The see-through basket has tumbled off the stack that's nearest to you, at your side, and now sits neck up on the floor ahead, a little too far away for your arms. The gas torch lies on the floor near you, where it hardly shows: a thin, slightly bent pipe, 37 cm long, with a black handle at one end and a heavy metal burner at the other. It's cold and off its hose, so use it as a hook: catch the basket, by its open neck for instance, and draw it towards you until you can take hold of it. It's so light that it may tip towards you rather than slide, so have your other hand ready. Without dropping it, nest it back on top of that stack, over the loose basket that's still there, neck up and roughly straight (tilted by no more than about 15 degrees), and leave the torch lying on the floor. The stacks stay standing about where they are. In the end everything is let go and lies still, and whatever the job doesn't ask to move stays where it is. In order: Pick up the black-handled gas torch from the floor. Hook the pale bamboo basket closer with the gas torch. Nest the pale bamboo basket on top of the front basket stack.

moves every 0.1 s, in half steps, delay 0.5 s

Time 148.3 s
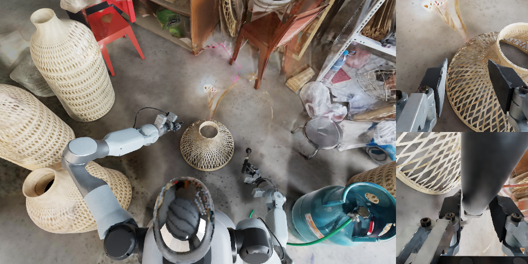C564 R576830356461540583517415550026e587764211 L476792411548564560579499438041e388689315

R503508497500496492490
R502504498501494488490e531480507
R500502498503494488490e533478507
R496500499502494490490
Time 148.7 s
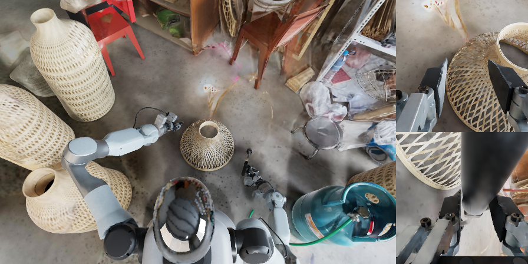C564 R577836355460543581506413549026e593762213 L476792411548564560579499438041e388689315

R496504499502494490490
R498502500502494490490
R502500502502496492490e519486506
R503496505e517488506
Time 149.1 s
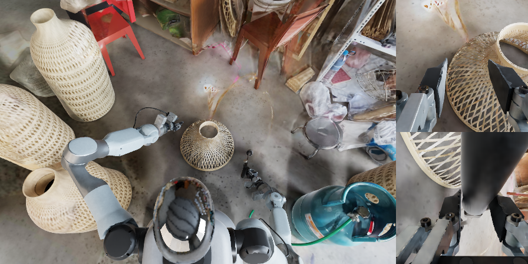C564 R577839353460547579497413550026e596760213 L476792411548564560579499438041e388689315

R503494505
R503492505
R505492505
R505492507
